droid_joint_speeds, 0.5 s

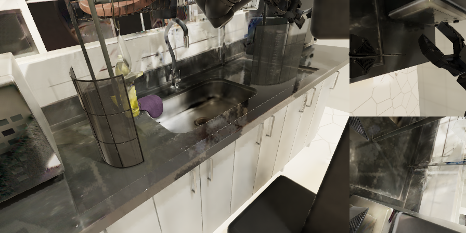R joints 34 -9 -60 -137 -4 39 75, 264 -452 278, 75 30 -60, 38 -93 1, 103. L joints -55 12 -78 -121 58 57 3, 198 -268 271, -10 -79 -61, -99 12 1, 4. Camera -272 788 462, 71 -47 -53, -60 -80 -10

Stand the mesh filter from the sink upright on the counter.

[0.00, 0.00, 0.00, 0.00, 0.00, 0.00, 0.00, 0.00, 0.00, -0.01, 0.00, 0.00, 0.00, 0.01, 0.00, 0.75]
